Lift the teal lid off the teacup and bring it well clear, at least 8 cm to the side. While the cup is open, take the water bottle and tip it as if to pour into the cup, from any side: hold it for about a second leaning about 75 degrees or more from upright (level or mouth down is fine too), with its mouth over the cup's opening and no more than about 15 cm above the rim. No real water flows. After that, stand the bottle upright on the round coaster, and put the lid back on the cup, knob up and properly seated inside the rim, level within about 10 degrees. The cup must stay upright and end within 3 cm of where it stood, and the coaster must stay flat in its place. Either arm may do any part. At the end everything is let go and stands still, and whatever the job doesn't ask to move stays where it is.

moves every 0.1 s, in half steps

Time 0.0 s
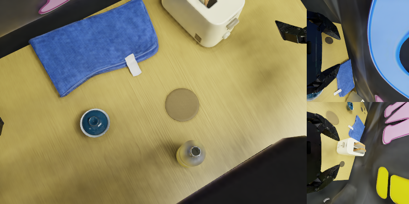C578 R576695352438558553564499577095e598653234 L395693292485555582598499519095e465657181

L515506507497504501500e498500499
L554524522493518501500e494500499
L605548534483536503500e490498498
L650570537476550505500e486498498
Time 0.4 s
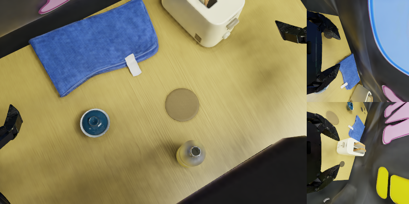C578 R576695352438558553564499577095e598653234 L409700296498562579600502501095e464657181

L681584526473558506500e485498495
L692592503471562507500e484496493
L687594474469560506500e486496492
L662584456473554506500e489496491
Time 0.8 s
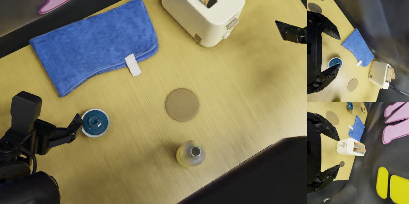C578 R576695352438558553564499577095e598653234 L446718295524577560592502460095e461657180

L626566453478544505500e491496491
L576544462485526504500e494498495
L532518483495510502500e496498498
L505506494
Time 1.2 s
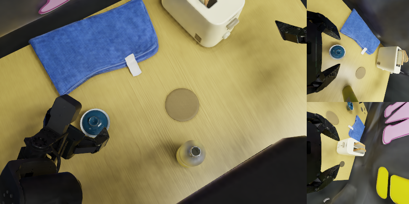C578 R576695352438558553564499577095e598653234 L459725290531582549584500446095e460656178

hold
hold
hold
L498512495500500500460
L497522492500500500460
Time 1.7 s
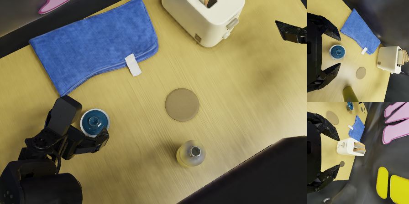C578 R576695352438558553564499577095e598653234 L459726289531582549584501445083e460656178

L497518492498500499460
L498516495498500499472e482496496
L499516497500500500487e479494497
L496518494499500502494
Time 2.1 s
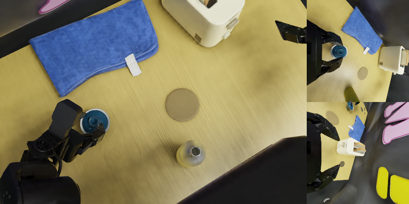C578 R576695352438558553564499577095e598653234 L459730288531582548584500446048e458656177

L500514496
L499512497
L501514498
L500514500
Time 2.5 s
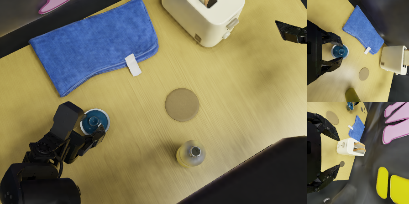C578 R576695352438558553564499577095e598653234 L459733287531582548584501446046e457655177

L500508500501500498471e484496502
L501502503501500498471e482496501
L497500501499500502478
L501500503500500500491
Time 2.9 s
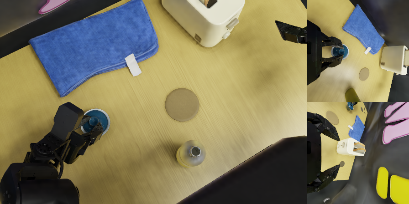C578 R576695352438558553564499577095e598653234 L459734287531582548584500446027e455655177

L499500502500500500491
L499500502500500500491
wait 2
L500490500
L500478500
L495458491
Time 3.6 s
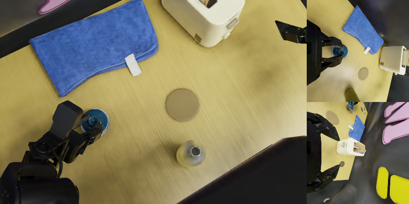C578 R576695352438558553564499577095e598653234 L459730287531582548584500446027e455655176

L488446482
L470442458
L457442439
L450444425
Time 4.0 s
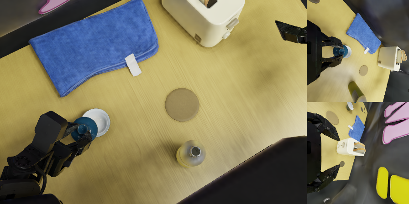C578 R576695352438558553564499577095e598653234 L453719278531582548584500445027e451651167

L451442423
L454446427
L455448429
L466460448
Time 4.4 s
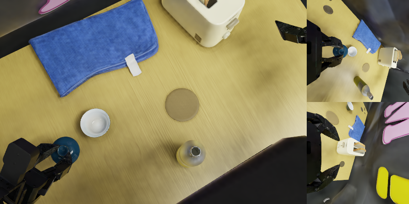C578 R576695352438558553564499577095e598653234 L444708264531582548584500446027e449644155

L475474463
L490488483
L496496494
hold
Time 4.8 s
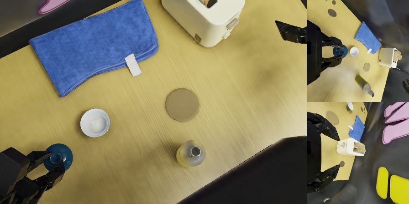C578 R576695352438558553564499577095e598653234 L442706261531582548584500446027e449642151

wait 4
R495504498500498500500e501500498
R477516488501490498500e504498495
R452534470502480496500e511494490
R433550448502470496500e516492483
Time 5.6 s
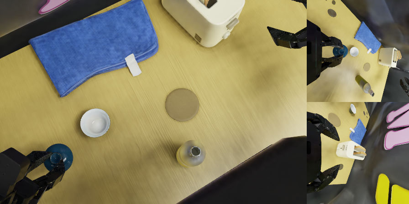C578 R569699348434558547556496583095e599652233 L442706261531582548584500446027e449642151

R419564426500462496500e520490480
R408574402499458497500e523488478
R402578377500454500500e526484472
R405580350498454504500e528482471
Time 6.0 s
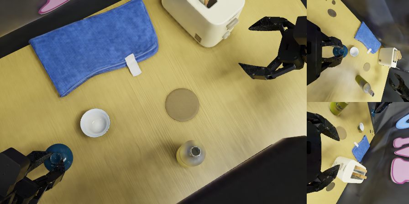C578 R549712328422557526528494596095e604650229 L442706261531582548584500446027e449642151

R412572329497454507500e528480471
R421564314493454510500e526480472
R436550309492458512500e525480474
R451536316492462512500e524480476
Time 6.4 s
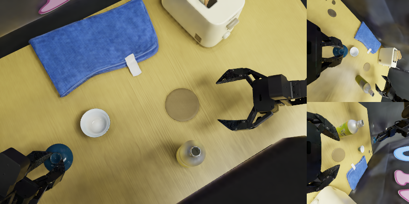C578 R533722292414550499497496600095e609646223 L442706261531582548584500446027e449642151

R466524327492468512500e522480479
R478512354492474512500e519484482
R489506388491482509500e513488486
R495502432495490506500e508492493
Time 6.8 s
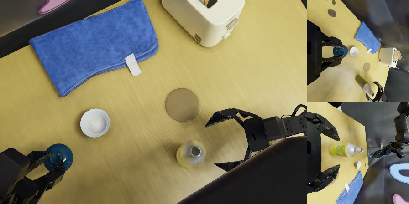C578 R529724266411543483481499598095e612643220 L442706261531582548584500446027e449642151

R500502470e503496497
R501502492
hold
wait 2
R486508498
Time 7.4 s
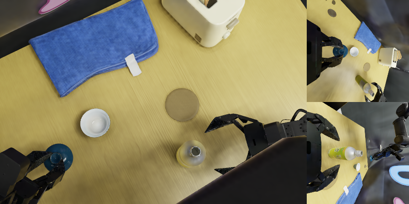C578 R528724264411542481479500598095e612643220 L442706261531582548584500446027e449642151

R471516496
R460518495
R462516496e501508522
R468512499e508504526
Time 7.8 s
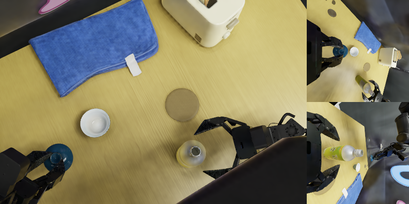C578 R521728263411542482480500598095e610645222 L442706261531582548584500446027e449642151

R480512495
R483510499
R489506500
R489504500e509500515
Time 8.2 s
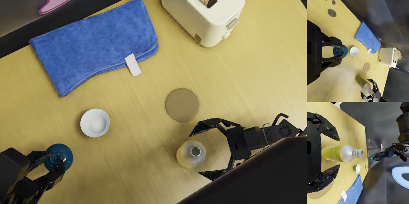C578 R519729262411542482480500598095e610645224 L442706261531582548584500446027e449642151

R487506501e510500517
R490508498
R489506500
R491504500500500500460
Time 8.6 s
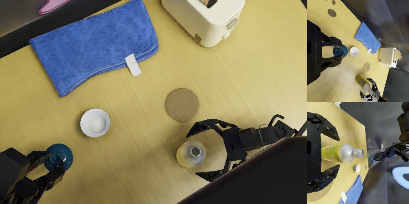C578 R517730262411542481479500598093e610646226 L442706261531582548584500446027e449642151

R490502502500500500460
R493502501500500500465e506500511
R495502502500500500480e508498510
R502502501501498498490
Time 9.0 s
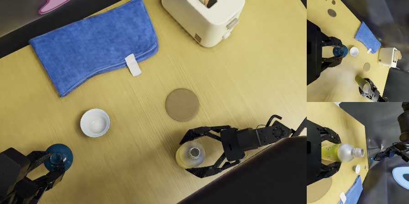C578 R516731261411542481479500598066e611646227 L442706261531582548584500446027e449642151

R501502503501500498490
R501500503500500500490
hold
hold
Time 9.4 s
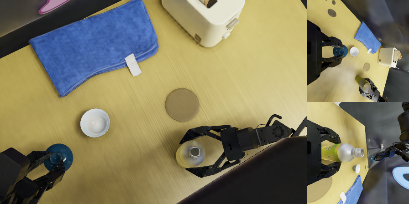C578 R516731262411542481479500598066e611646227 L442706261531582548584500446027e449642151

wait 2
R499482502
R497462503
R474460519
R456472535
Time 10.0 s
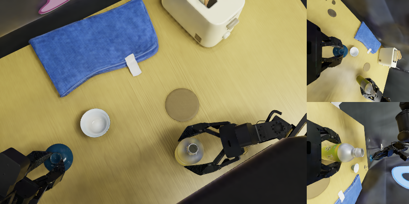C578 R513726264412543481479501598066e612645227 L442706261531582548584500446027e449642151

R445476543
R440482546505500502490
R438490547509498500490e477520536
R433492551512498499490e475520541
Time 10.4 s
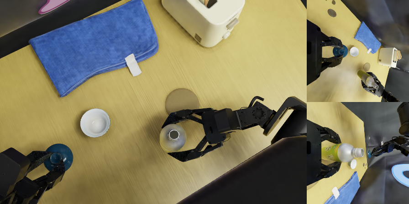C578 R503725273412545482479498598066e607648232 L442706261531582548584500446027e449642151

R458492536509498500490
R458492536513498499490
R449498541521498496490
R436492550525498498490
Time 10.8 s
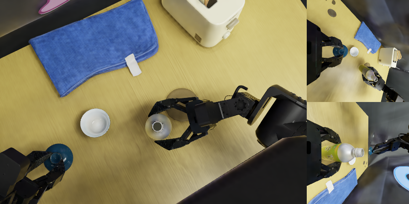C578 R494725281414550486477487596066e603651237 L442706261531582548584500446027e449642151

R457490531513498499490e488506532
R457490531513498499490e488506536
R453498540522496495490
R439494549524496495490
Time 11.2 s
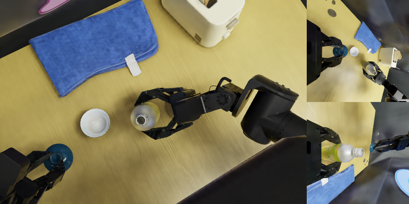C578 R486725289416554491474475593066e599653243 L442706261531582548584500446027e449642151

R457492531513498499490
R457492531515498500490
R451498541522496495490e473504541
R435490548524496495490e465504550
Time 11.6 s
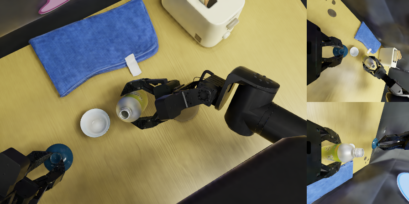C578 R477725296418558497471464589066e593654249 L442706261531582548584500446027e449642151

R459490532516496498490
R460494530514498498490
R449500541522498495490
R438490545523496497490
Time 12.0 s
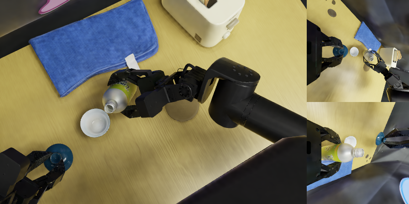C578 R469726304421561504468453582066e587655255 L442706261531582548584500446027e449642151

R460490526513496499490e478496539
R467494525514498498490e485494537
R470500528520496494490
R466496526520496496490
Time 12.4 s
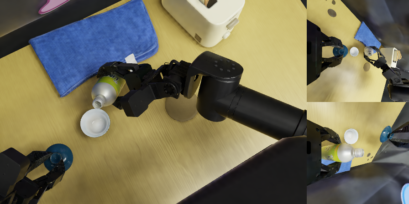C578 R463726310423563510464445575066e583654262 L442706261531582548584500446027e449642151

R469494519514498498490
R476496514516498498490
R479496513519496497490e493494521
R483498508515496496490e494494524
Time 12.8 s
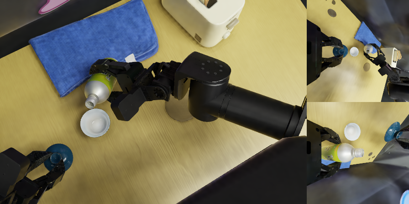C578 R459726313424563516462437568066e580654264 L442706261531582548584500446027e449642151

R486496511515496496490
R490496508512498499490
R491498505520498496490
R492500503532496492490
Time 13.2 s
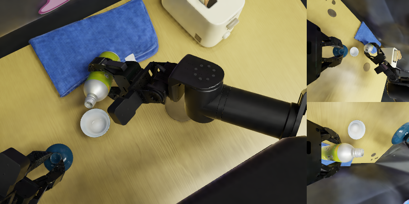C578 R458726316427564524457430557066e579653266 L442706261531582548584500446027e449642151

R489496495534492493490e500498504
R493498492534492493490e501498507
R497498501536492492490
R496498498535494491490
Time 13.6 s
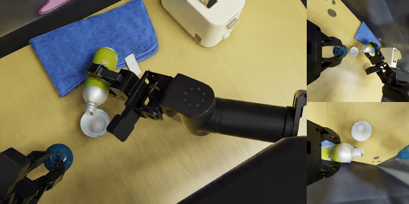C578 R458726317430561537450421535066e579653266 L442706261531582548584500446027e449642151

R496500498533494491490
R494498495533494491490
R494498495527496493490
R493498492519496497490
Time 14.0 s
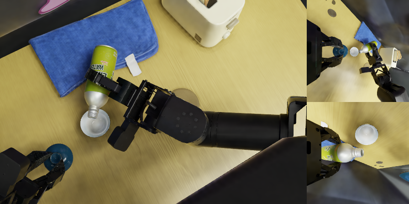C578 R458726317432556548444418516066e577654265 L442706261531582548584500446027e449642151

R494498495509498500490e495498506
R495498496e498498510
R494494499
R497496501
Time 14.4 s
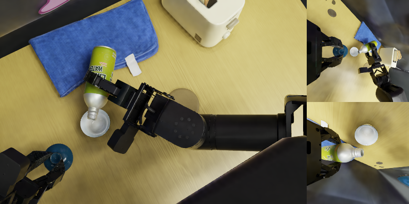C578 R457726316432555549444418514066e576653265 L442706261531582548584500446027e449642151

hold
R496498498
R496498498
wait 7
R500500500493500501490
R501500498487502505490
R502498505478508510490
R504500502470510513490
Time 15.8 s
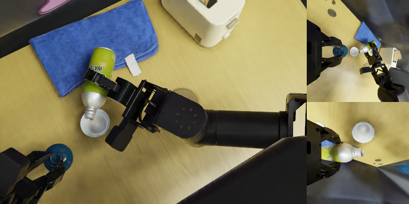C578 R456726315430557543449418526066e577653266 L442706261531582548584500446027e449642151

R504498502467510514490
R505496502468512512490
R505496502468512512490
R503496499467510514490
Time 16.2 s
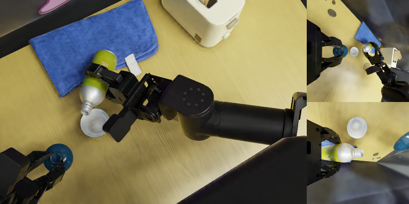C578 R456725315427559535460422549066e579653265 L442706261531582548584500446027e449642151

R506498501467510514490e512496508
R508498501467512514490e513496510
R520494500468510512490
R531492499470510513490
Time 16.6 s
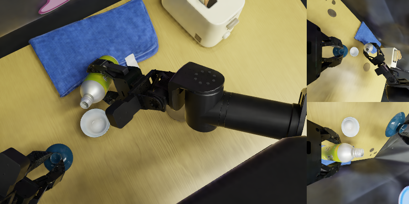C578 R458723314423559525473434570066e582653266 L442706261531582548584500446027e449642151

R558498493470510513490
R575502485469510510490
R561506490480508506490
R560506488482506505490
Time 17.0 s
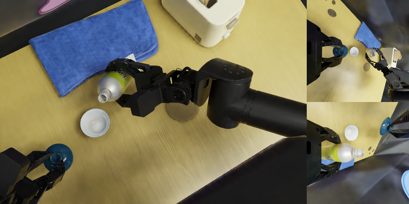C578 R468723311420556519482446582066e592652263 L442706261531582548584500446027e449642151

R567502482479506508490
R578504487479506508490
R580506483477506507490
R582508484478508505490
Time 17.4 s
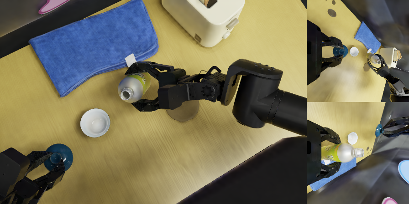C578 R482722308416553515490459591066e603649260 L442706261531582548584500446027e449642151

R580508483478506505490
R579506481477506507490
R582506484477508507490
R581510481478506505490
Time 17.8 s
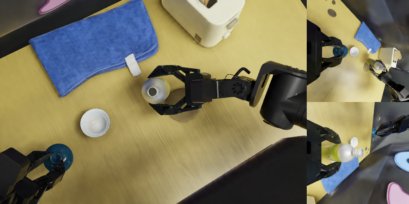C578 R496721305413549510497474597066e613645256 L442706261531582548584500446027e449642151

R579512481475506506490
R573510484475508506490
R565512487480506504490
R537508490490502502490e510496483
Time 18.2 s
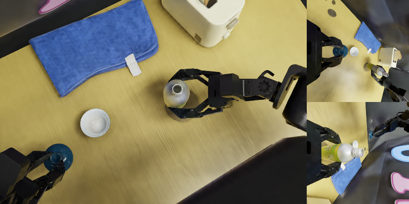C578 R508722302411546507502489599066e618642254 L442706261531582548584500446027e449642151

R529516493490504502490e500504485
R525516494486506507490
R528522491485504504490
R522518495488502503490
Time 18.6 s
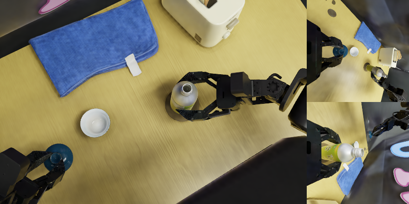C578 R513725301410543505505498600066e617643252 L442706261531582548584500446027e449642151

R512510497493502501490
R505510502
R502510501
R502514501
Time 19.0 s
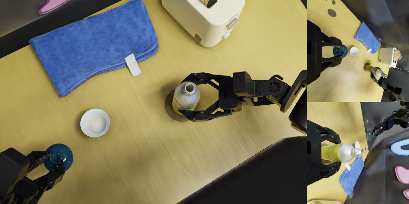C578 R514727301410543505506500600066e616643251 L442706261531582548584500446027e449642151

R501514498
R499514497
R499510497
R501506498
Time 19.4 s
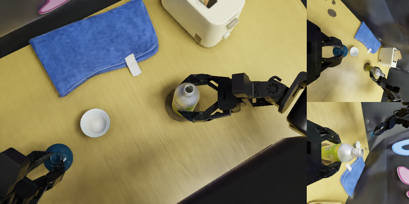C578 R514729301410543506506500600066e615645252 L442706261531582548584500446027e449642151

hold
hold
hold
R501500498500498500530
